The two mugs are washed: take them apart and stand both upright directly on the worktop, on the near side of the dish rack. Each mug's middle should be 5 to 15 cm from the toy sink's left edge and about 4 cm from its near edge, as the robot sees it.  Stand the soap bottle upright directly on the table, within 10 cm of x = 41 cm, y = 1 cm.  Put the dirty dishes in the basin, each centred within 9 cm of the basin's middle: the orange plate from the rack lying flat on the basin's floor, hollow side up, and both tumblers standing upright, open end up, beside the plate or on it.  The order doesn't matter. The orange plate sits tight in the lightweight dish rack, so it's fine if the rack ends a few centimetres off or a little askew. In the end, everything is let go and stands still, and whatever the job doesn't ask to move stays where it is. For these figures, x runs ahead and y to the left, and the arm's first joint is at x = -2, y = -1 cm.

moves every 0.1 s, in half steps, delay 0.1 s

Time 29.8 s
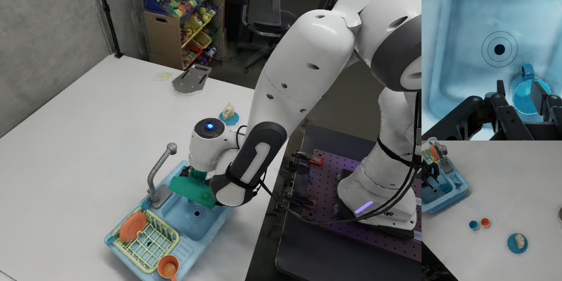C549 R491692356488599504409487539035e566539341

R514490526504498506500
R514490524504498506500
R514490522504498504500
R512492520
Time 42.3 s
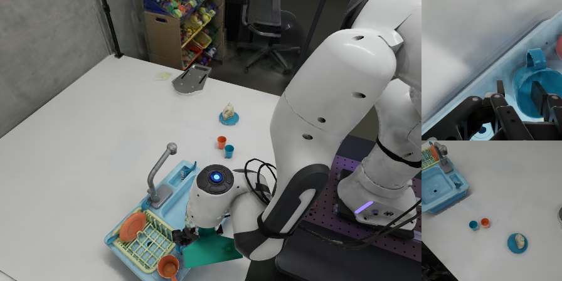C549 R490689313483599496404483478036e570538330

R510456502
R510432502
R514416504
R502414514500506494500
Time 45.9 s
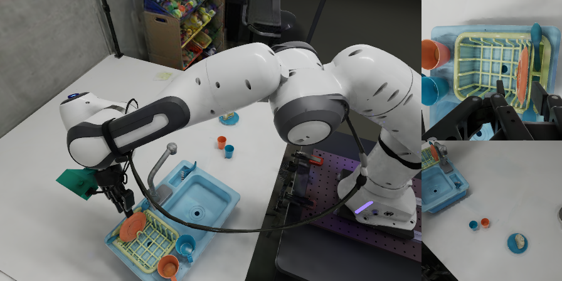C549 R441672329518591463422536552036e544575348

R502502506
R502502508
R502502508
R502500506
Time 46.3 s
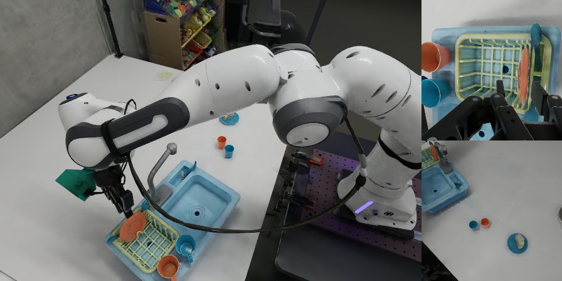C549 R441672329518591463424537554036e543576348

R502500504
hold
hold
hold
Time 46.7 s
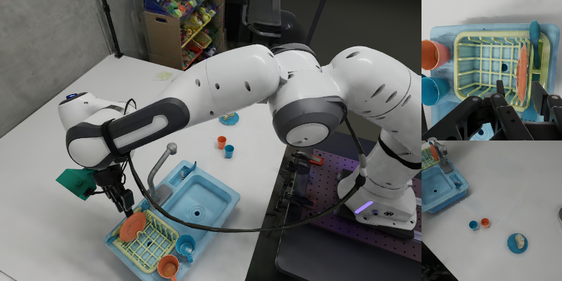C549 R441672330518592464424536554036e543576348

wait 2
R504522496
R504544494498498498500
R504544496
R504554496
R500552494
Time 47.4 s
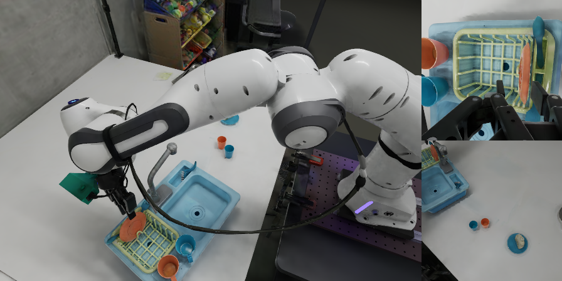C549 R442676329521591465424538553036e543578347

R496548492496498502500
R492540492e494534504
R490534492496498504500
R488528492496498504500
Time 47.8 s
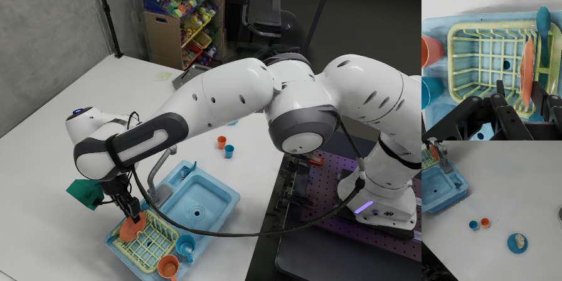C549 R444682329523591465425539553036e542581347

R488526492494498504500
R488524492494498504500
R488524490494498504500
R490524490494498504500
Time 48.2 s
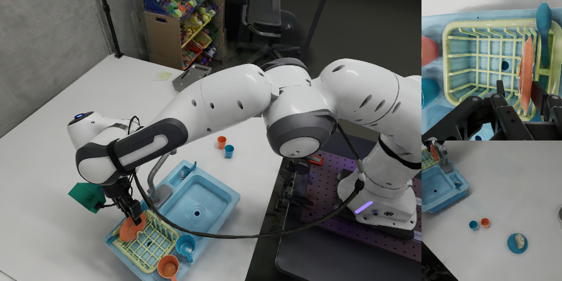C549 R444686329523591465425539553036e542584347

R490520490494498504500
R490514492494498506500
R488508492494498506500
R488504492494498506500
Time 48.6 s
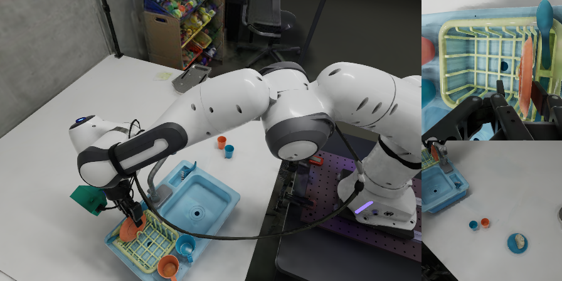C549 R445688329524591465425540553036e541586347

R488504492494498506500
R488504492494498506500
R490504494494498506500
R492504498494500504500
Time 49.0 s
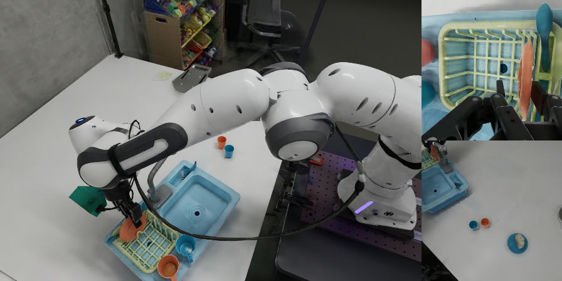C549 R444688328523591465424539553036e541586347

R496502500
hold
hold
R500498496
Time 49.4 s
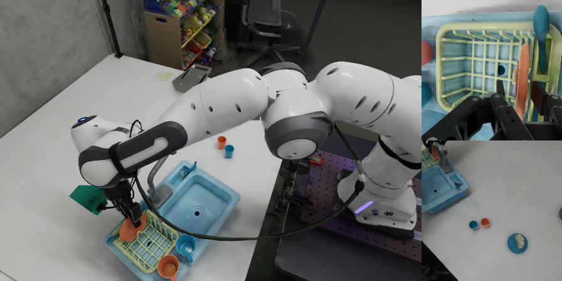C549 R443689329522591463424539552036e541587348

R500498494
R500498496
hold
hold
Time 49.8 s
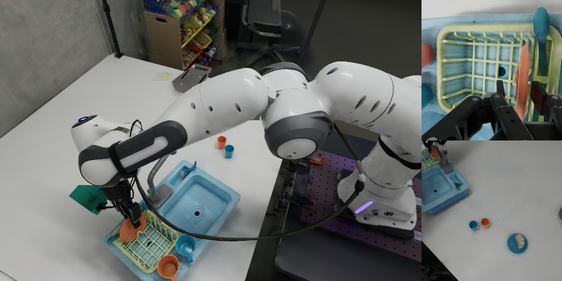C549 R443689328521590463424539552036e541587348

hold
hold
R500500500502500500464
R500500500502500500464
R500500500502500500468
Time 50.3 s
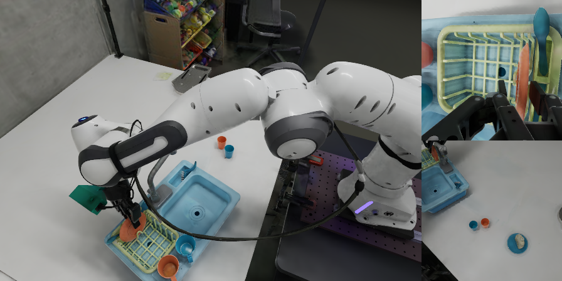C549 R443689328521590462424540552028e541587348

R500500500502500500477
R502500502502500500486
R502500502502500500495
R502500504502500500495
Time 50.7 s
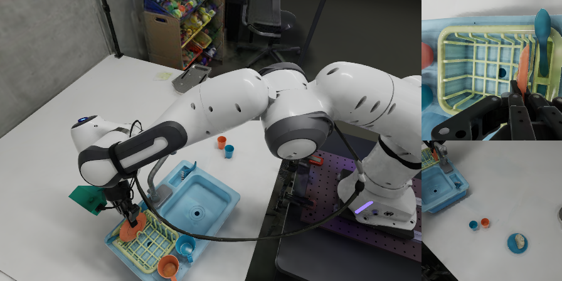C549 R443689327521590463424539551005e541587348

R502500504502500500495
hold
R502500504
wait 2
R502490504
R502482504
R500474504
R500466504
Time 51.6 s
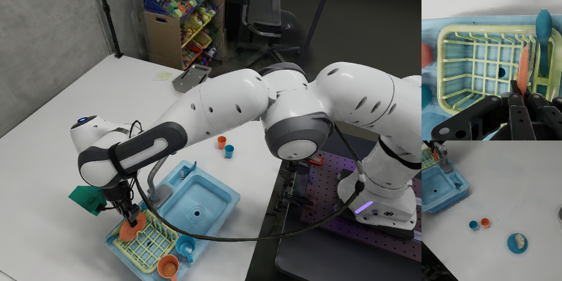C549 R443689328521591463424539552005e541586348

R502460504
R504456502
R504456504
R506456504
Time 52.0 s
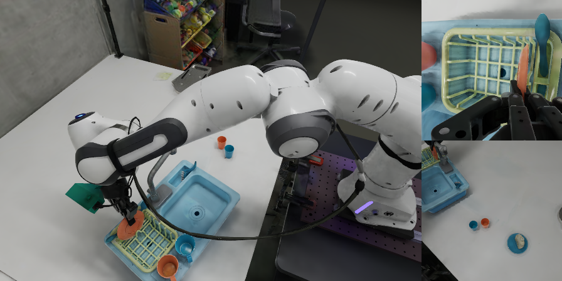C549 R442685328520591463423538551005e542585348

R506452506
R506448506
R506456506
R508466504
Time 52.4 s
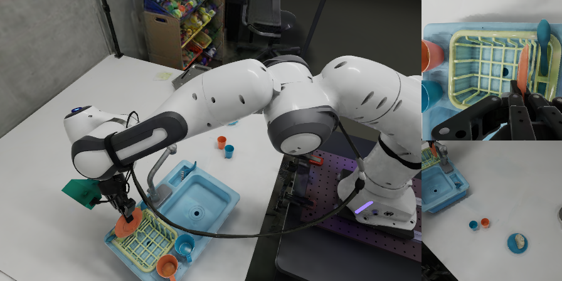C549 R441680328520591463423537551005e542582348

R514480500500502494495
R516490498500502492495
R518494496500502492495
R516492496500502492495
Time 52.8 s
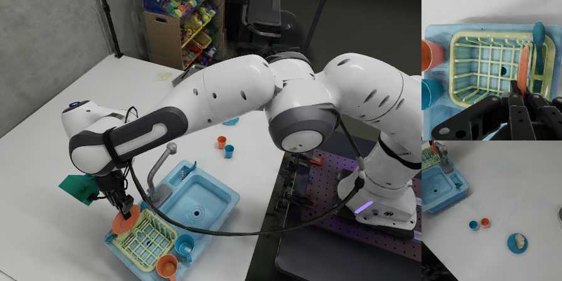C549 R440678329519591463422537551005e542581348

R512492498
R508492498
R504494500
hold
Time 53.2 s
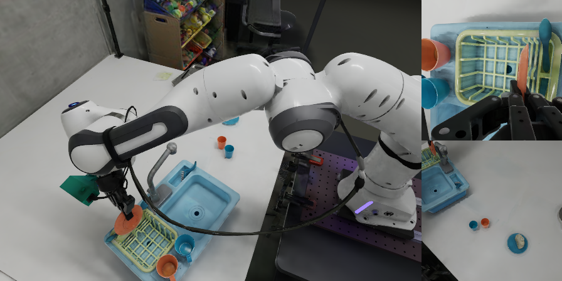C549 R442677328521590463424539552005e542580348

hold
hold
hold
hold
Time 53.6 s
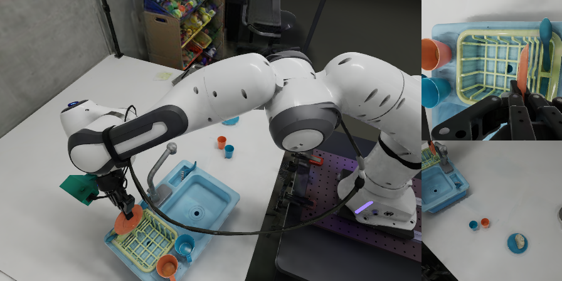C549 R442676328522590463424539552005e543580348

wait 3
R502474498
R506448498500500502495
R528438498506500508495
R532448499508500508495
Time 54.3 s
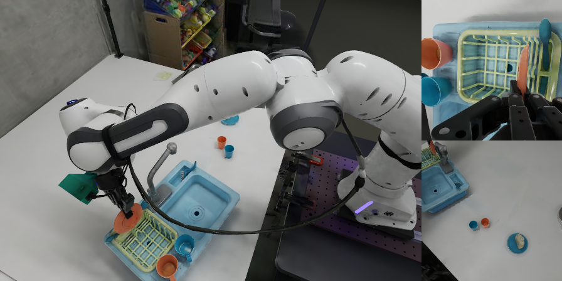C549 R442674329521591464424539552005e543577348

R554454497514500514495
R578474499522500520495
R598490506530500524495
R616498516532500529495
